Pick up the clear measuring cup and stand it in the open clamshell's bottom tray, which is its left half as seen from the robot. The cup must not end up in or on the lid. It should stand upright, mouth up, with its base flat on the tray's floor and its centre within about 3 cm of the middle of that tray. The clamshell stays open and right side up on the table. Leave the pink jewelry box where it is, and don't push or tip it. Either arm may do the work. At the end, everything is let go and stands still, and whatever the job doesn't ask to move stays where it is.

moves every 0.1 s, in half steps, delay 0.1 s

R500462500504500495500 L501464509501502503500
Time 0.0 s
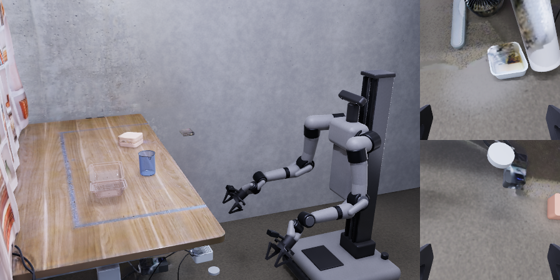C520 R521801801427567487465479591090e634746831 L566796667434564461468523592089e674745718

R499422502507500492500 L500426523504506506500
R491378497506498496500 L500394530505506510500
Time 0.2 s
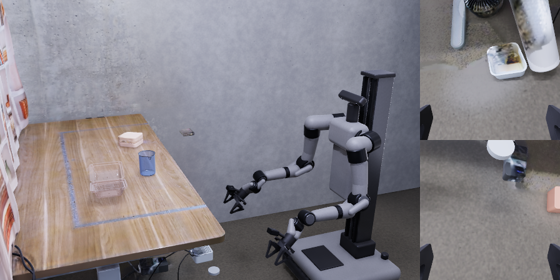C520 R522799802431571489464479591090e633745832 L566791669433563462469523592089e675745718

R488366498508498496500 L504390529505506508500
R496370501508498495500 L509394533506506506500
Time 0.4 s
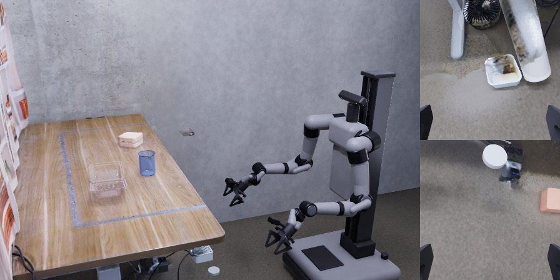C520 R521784803433573492464477590090e630743834 L566776672429561464470520593089e678745717

R496372499507498492500 L507390532507508509500
R496370499507498492500 L504390531507508509500
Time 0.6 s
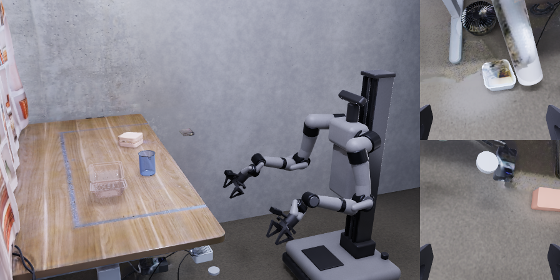C520 R522772803436576495463475589090e626740835 L567764675427559467471517594089e679745716

R494366498506498494500 L506398530505506508500
R492364497506498494500 L501400532505506508500
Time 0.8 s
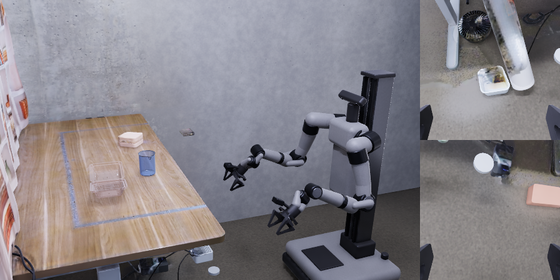C520 R522760803438579497462474589090e620736836 L568756678426559469472514595089e679745715

R494368498506498494500 L498392529505508510500
R490368509506500500500 L496390528505508510500
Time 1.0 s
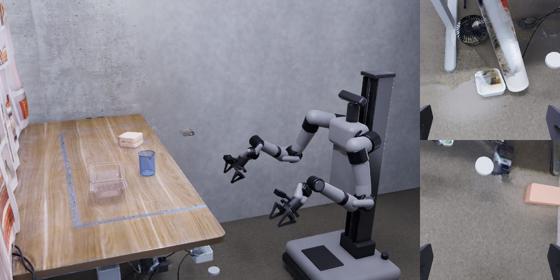C520 R522748801441581496459474587090e614728838 L569746680423557471474513596089e678743715

R487380519502494505500 L500390530507506509500
R493422512501500503500 L497422520505504508500
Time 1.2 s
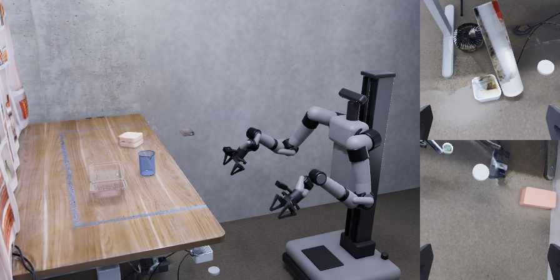C520 R522740802440580496458473587090e611722840 L569740682422557473475511596089e678741715

R501458504503506499500 L494458511502504505500
R501444498500502500500 L498450516503504503500
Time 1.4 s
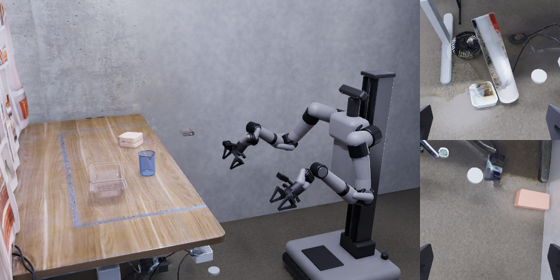C520 R521733803439579497459472587089e611715841 L568731683419553474475510596089e678735716

R504454501501502496500 L503466516
R499426504499498502500 L500432523504506506500
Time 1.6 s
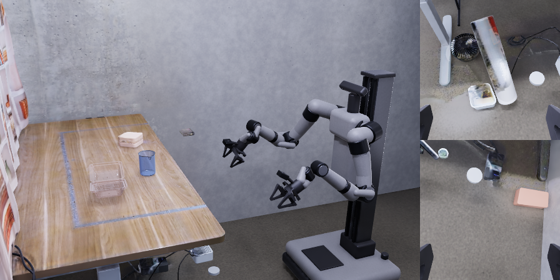C520 R521729803440580497459473587089e611711840 L569728684419553475475509597089e679731717

R501444503501502498500 L500452517505504504500e517440500
R499430502500498500500 L501432522505506504500e511438498
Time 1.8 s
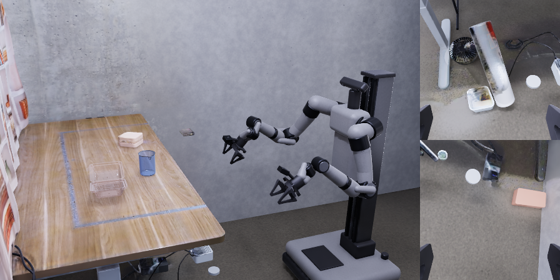C520 R521724804440580498459472587089e611705841 L568722687418552478477506597089e680726717

R501444498501502498500 L503456510
R497426501499500502500 L503436516502504505500
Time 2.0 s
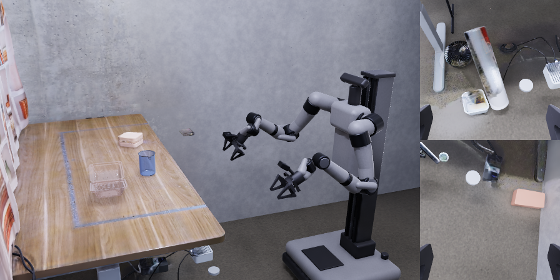C520 R521721804441580497459473587089e611702841 L569719687417552478478506597089e680722717

R500444500500502500500 L503456514
R502428501 L503436520504506506500
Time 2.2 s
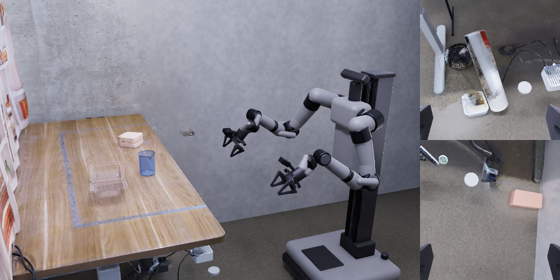C520 R521714803441580497459473587089e611695841 L569713688416550479478505597089e682717718

R497410503499496504500 L504418525507506505500
R501430503503502499500 L501434522505504504500
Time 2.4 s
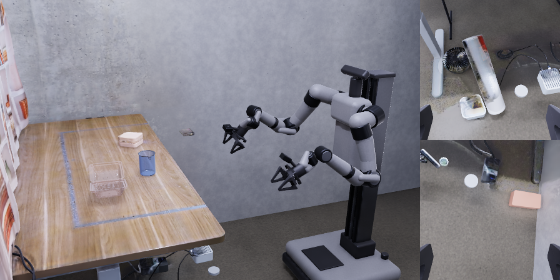C520 R522709804441581496458473587089e611690841 L570708690416550481480504598089e683712718

R494420504501500504500 L500430519504504506500
R500442500501506498500 L500456513e517438500
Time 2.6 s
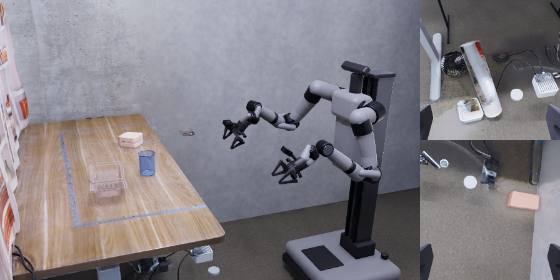C520 R521703804440580497458472587089e611684842 L570702691415548481480503598089e683707719

R500430500499500502500 L501438520505504504500e513438498
R503446499501504498500 L502458511
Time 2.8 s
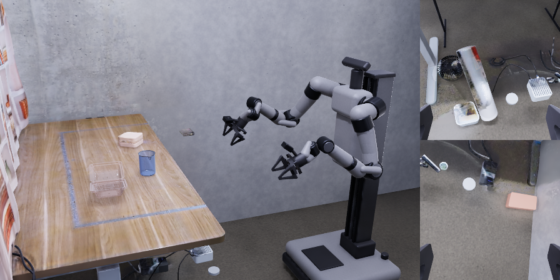C520 R521698804440580497458473587089e611679842 L570697692413547483481500598089e684703719

R499434504499500502500 L503440516
R504450501501504498500 L503460514
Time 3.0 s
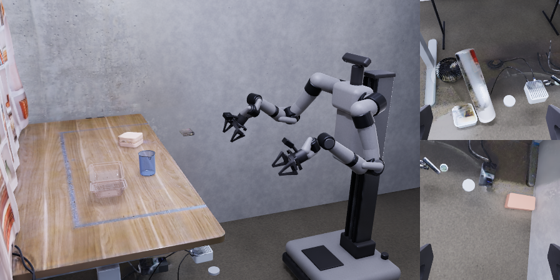C520 R521695804440580497459472587089e611676841 L570694693413547484482500598089e685699719

R503432503 L502440518
R499418502497498501500 L504426523
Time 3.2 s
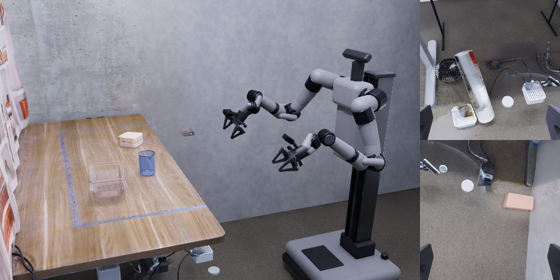C520 R521691804441580497459472587089e611671841 L570690694413547484482500598089e686694719

R499432502500504500500 L501440515
R496424505501500504500 L498432516
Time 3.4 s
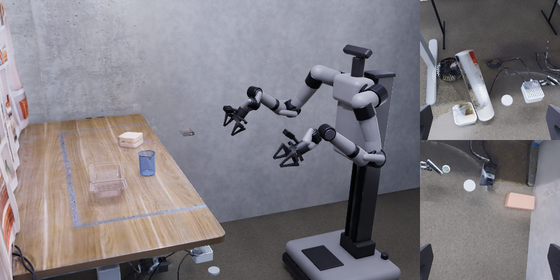C520 R521684805441580497459473587089e611665842 L571682697413547484482500598089e686688720

R503446499503504499500 L500458511
R503434499 L503444516
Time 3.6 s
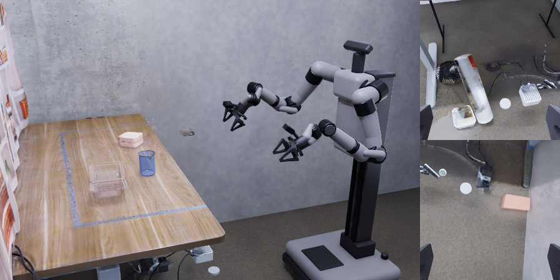C520 R521680805440580498459472587089e611661841 L571679697413547484482500598089e686685720

R500422500497498501500 L503428520
R503438499501502498500 L502442513
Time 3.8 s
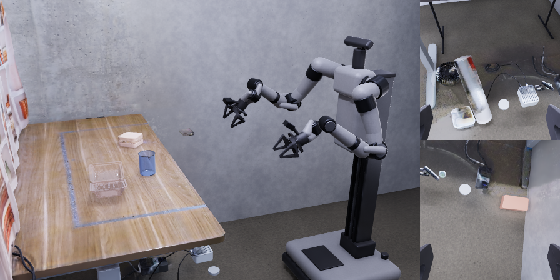C520 R522674804441581497458473587089e611655842 L572674699414548484482500598089e686679721

R499434504502500501500 L498436516
R500448500503504499500 L500458511
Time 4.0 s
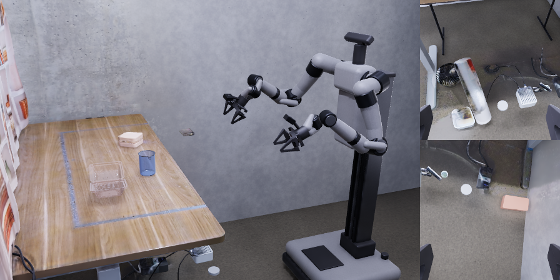C520 R521669805440580497459473587089e611650842 L571668700413547484482500598089e686674721

R502438501 L503446514
R503454499 L502462511
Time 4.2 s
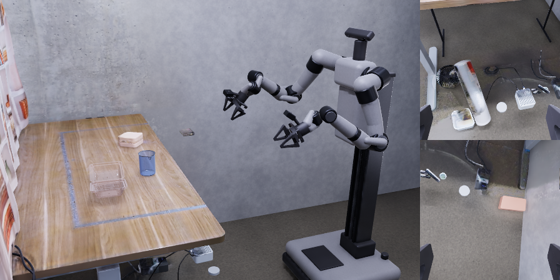C520 R521665805440580498459472587089e611646842 L571665701413547484482500598089e687670722

R503474499 L500476506
R503492499e499496504 L501494503e497500509
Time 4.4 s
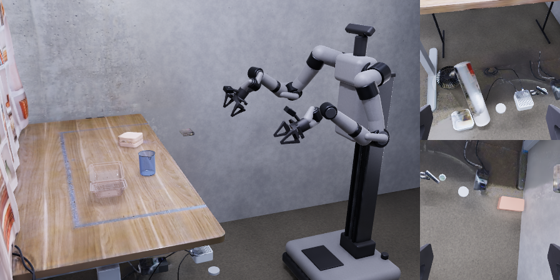C520 R521661805440580498460472587089e611642841 L571661701413547484482500598089e687666722

Re499506508 L501504503e493514508
R502504501e499510508 L500506506e492518504
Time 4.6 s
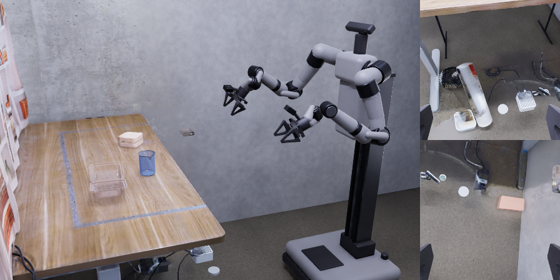C520 R521660804440580498460472587089e612641841 L572661701413547483481501598089e688665723

Re497510508 L500502506e493516502
Re497510508 Le493516502
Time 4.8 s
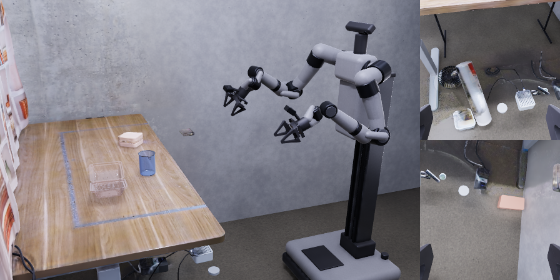C520 R522660805441581498460472587089e612641841 L572661701413547483482501598089e688665723

Re497510508 Le492518499
Re497510508 Le490518498
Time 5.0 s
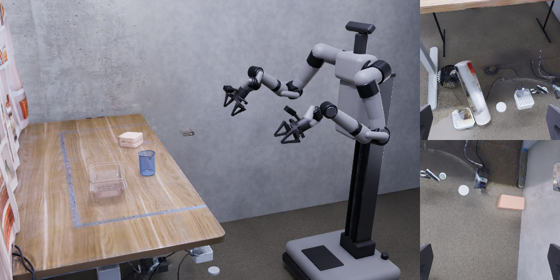C520 R522661805441581499460472587089e612641841 L572662702413548484482500598089e688665723

Re497510508 Le490518498
B505499500
B509498500
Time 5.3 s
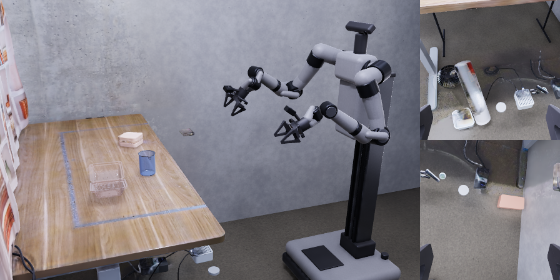C520 R522661805441581499460472587089e612641841 L572662702413547484482500598089e688665723

B514496500
B518495500
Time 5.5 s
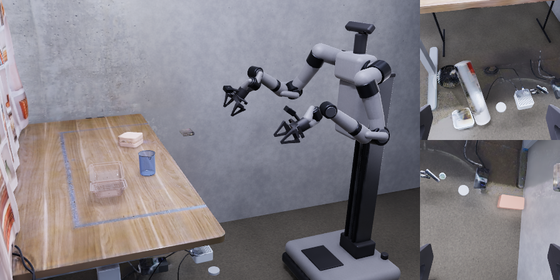C520 R521661804441581499460472587089e610641840 L571662701414548484482500598089e687665723

B519495500
B520495500
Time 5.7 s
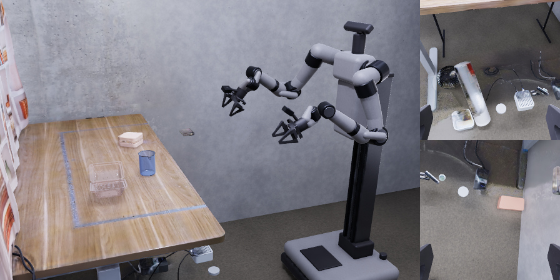C520 R518661804441581499460472587089e608641840 L568662701413548484482500598089e685665723

B519495500
B519494500
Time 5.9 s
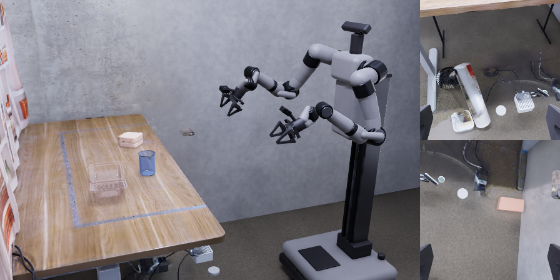C520 R516661804441581499460472587089e606641840 L566662701413548484482500598089e683665723

B519494500
B519494500
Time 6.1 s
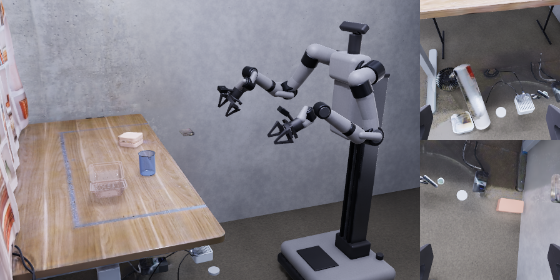C520 R513661803441581499460472587089e603641840 L563662700413548484482500598089e680665722

B519494500
B519494500
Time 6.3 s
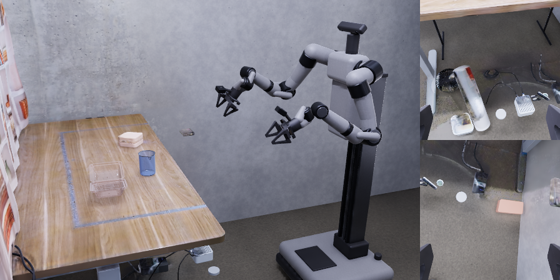C520 R511661803441581499460472587089e601641839 L561662700413548484482500598089e678665722

B519494500
B519495500
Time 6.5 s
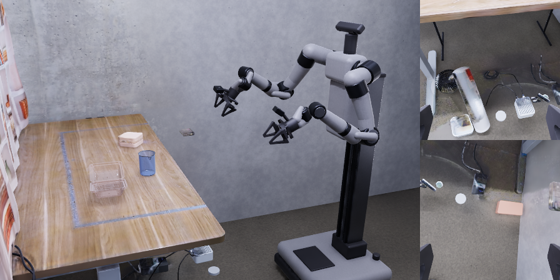C520 R508661803441581499460472587089e598641839 L558662700413548484482500598089e675665722

B519495500
B519495500
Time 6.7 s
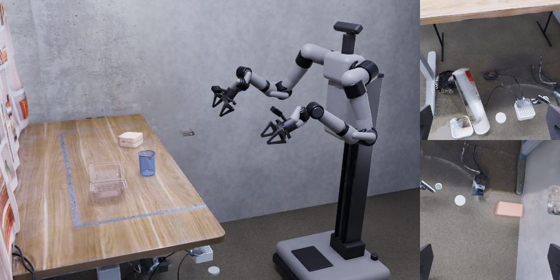C520 R506661803441581499460472587089e596641839 L556662700413548484482500598089e672665722

B519494500
B519494500
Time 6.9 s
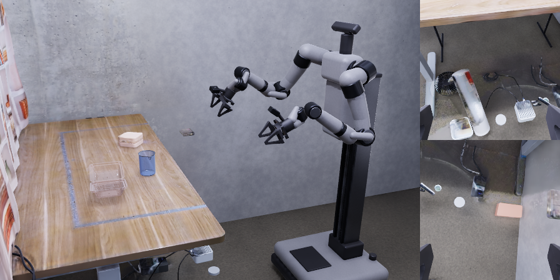C520 R503661802441581499460472587089e593641838 L553662699413548484482500598089e670665721

B519494500
B520494500
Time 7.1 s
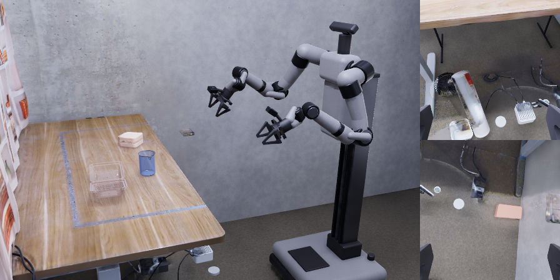C520 R501661802441581499460472587089e591641838 L551662699413548484482500598089e667665721

B520494500
B520494500
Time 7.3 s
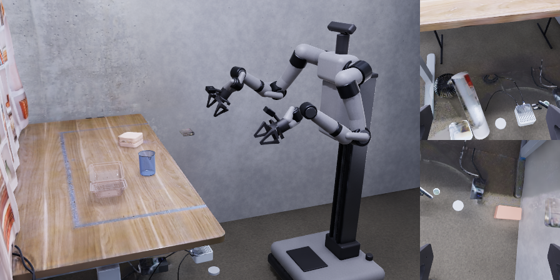C520 R498661802441581499460472587089e588641838 L548662699413548484482500598089e665665721

B519495500
B519495500
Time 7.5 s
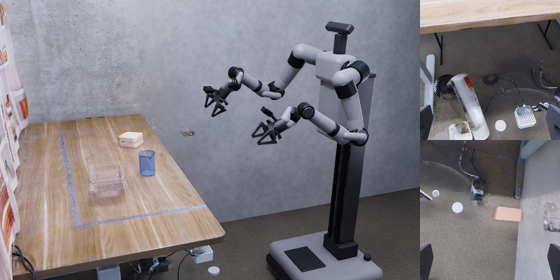C520 R495661801441581499460472587089e586641838 L545662699413548484482500598089e662665720

B519495500
B519494500
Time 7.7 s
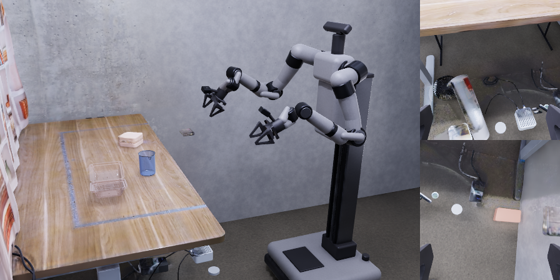C520 R493661801441581499460472587089e583641837 L543662698413548484482500598089e660665720

B519494500
B519494500
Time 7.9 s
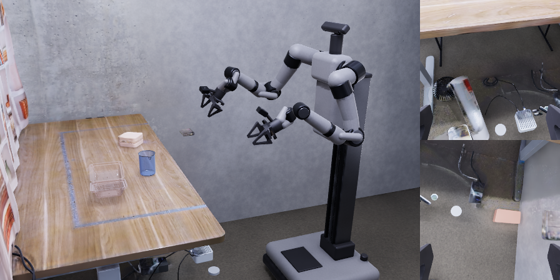C520 R490661801441581499460472587089e581641837 L541662698413548484482500598089e657665720

B519494500
B519495500
